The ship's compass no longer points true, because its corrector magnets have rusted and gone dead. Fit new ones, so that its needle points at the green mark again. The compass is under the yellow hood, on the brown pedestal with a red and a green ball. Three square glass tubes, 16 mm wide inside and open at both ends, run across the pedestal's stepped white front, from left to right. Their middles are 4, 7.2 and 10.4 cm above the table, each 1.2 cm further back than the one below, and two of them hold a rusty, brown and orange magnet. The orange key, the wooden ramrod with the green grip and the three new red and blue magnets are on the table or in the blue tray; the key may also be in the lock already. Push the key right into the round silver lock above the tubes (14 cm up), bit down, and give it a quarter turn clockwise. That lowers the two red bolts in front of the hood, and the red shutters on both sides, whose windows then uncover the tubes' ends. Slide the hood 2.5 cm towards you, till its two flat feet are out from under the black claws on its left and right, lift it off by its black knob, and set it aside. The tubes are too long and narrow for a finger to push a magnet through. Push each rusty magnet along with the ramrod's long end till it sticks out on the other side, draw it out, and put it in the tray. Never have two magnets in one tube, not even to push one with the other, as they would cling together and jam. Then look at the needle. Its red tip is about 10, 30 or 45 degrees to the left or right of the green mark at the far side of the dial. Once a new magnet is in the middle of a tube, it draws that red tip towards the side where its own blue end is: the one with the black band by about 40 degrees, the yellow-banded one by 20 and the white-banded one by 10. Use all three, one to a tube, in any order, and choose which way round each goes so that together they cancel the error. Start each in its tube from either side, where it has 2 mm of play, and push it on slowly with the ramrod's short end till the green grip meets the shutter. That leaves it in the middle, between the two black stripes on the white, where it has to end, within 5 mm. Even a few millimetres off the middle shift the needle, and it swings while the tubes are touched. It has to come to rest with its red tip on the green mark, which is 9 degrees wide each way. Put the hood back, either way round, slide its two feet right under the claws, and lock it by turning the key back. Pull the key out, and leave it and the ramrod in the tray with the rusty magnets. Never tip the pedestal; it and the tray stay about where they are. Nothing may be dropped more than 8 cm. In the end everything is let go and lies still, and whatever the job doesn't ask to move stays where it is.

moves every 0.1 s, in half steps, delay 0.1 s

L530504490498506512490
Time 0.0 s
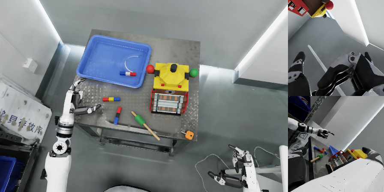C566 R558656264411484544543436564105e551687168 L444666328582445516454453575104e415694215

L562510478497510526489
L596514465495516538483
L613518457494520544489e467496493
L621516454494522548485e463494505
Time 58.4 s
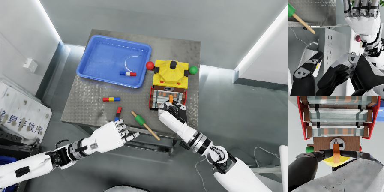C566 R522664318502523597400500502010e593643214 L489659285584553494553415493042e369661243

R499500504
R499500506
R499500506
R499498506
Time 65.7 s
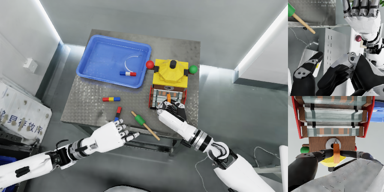C566 R521664319495523597400500495010e592643216 L489659285584553494553415493043e369661243

R506496501
R508494501500496500495
R506494501
R507494505
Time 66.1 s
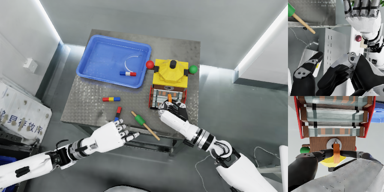C566 R521664319492523597400500492010e593642216 L489659285584553494553415493043e369661243

R503496506502498500495
R501494506
R499496506
R499496506
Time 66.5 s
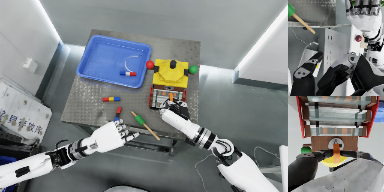C566 R522664320492523597400500492010e593642216 L489659285584553494553415493043e369661243

R499496508
R499494508
R499494506
R499496506
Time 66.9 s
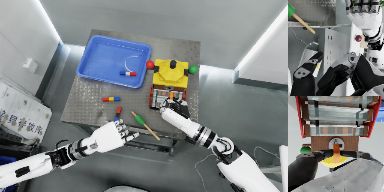C566 R523664321492523597400500491010e592642217 L489659285584553494553415493043e369661243

R499498506
R497496506
R497496506
R499496506
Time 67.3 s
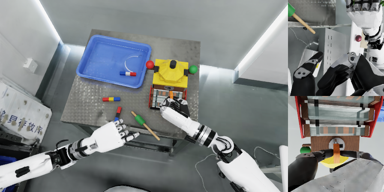C566 R523664322492522597400500491010e592642218 L489659285584553494553415493043e369661243

R499498506
R501498508
R501496510
R500500500
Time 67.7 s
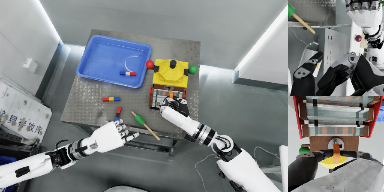C566 R522664323491523597400500491010e591643218 L489659285584553494553415493043e369661243

R500500500
hold
hold
hold
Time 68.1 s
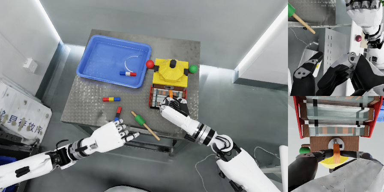C566 R522664323491522597400500491010e591643218 L489659285584553494553415493043e369661243

R500500502
R499500504
R501500506
R500500500
R500500500
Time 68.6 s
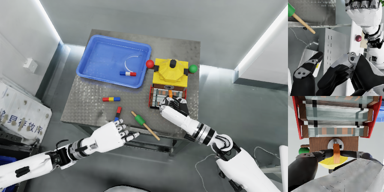C566 R522664323491523597400500491010e591643219 L489659285584553494553415493043e369661243

hold
hold
hold
R501500496
R499500492
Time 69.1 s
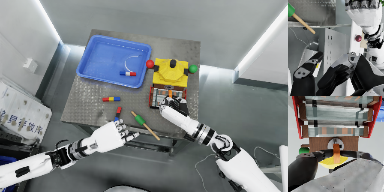C566 R522664323491522597400500491010e591643219 L489659285584553494553415493043e369661243

R500500488
R499500490
R497502490
R495504489
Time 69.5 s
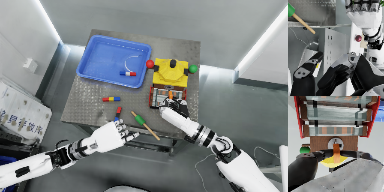C566 R522664321492522597400500491010e592643217 L489659285584553494553415493043e369661243

R495504489
R495506493
R492506497
R492506499
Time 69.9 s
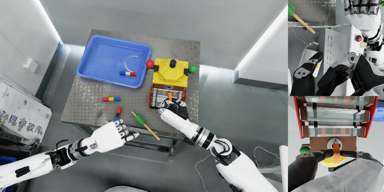C566 R521665320492522597400500492010e592643217 L489659285584553494553415493043e369661243

R492504501
R494504503
R497502504
R497502504
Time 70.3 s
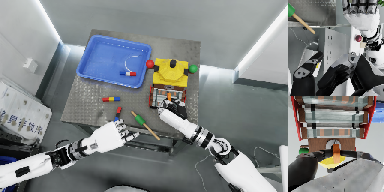C566 R521665321492522597400500492010e591643218 L489659285584553494553415493043e369661243

R497500506
R497500506
R497498506
R497500506
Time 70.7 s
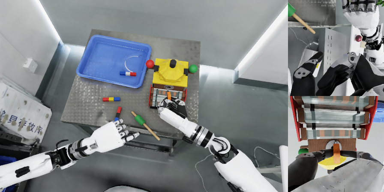C566 R521665322492522597400500492010e591644218 L489659285584553494553415493043e369661243

R497500506
R499500506
R499498506
R497498506
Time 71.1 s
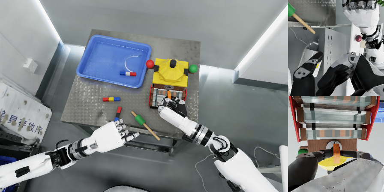C566 R521666323492522597400500492010e591644219 L489659285584553494553415493043e369661243

R497498506
R499498506
R501498508
R500500500
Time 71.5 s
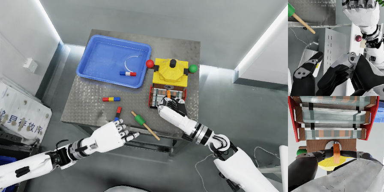C566 R520666324491522597400500491010e590644220 L489659285584553494553415493043e369661243

R500500500
hold
hold
hold
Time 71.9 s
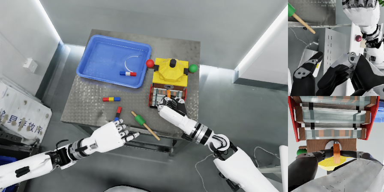C566 R520665324491522597400500491010e590644220 L489659285584553494553415493043e369661243

R500500502
R499500504
R501500506
R500500500
R500500500
hold
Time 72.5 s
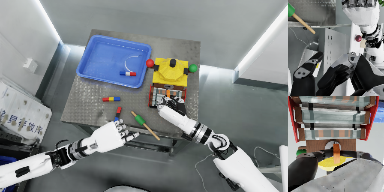C566 R520666324491522597400500491010e590644220 L489659285584553494553415493043e369661243

hold
hold
R501500496
R499500492
R498500488
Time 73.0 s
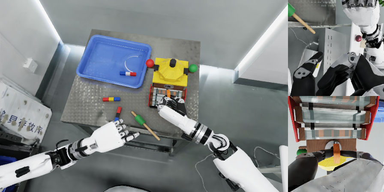C566 R520665324491522597400500491010e590644220 L489659285584553494553415493043e369661243

R499502490
R501502490
R502500488
R502500488
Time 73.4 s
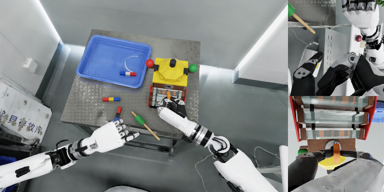C566 R520665322491522597400500491010e591644218 L489659285584553494553415493043e369661243

R505500493
R508500497
R506500499
R504500503
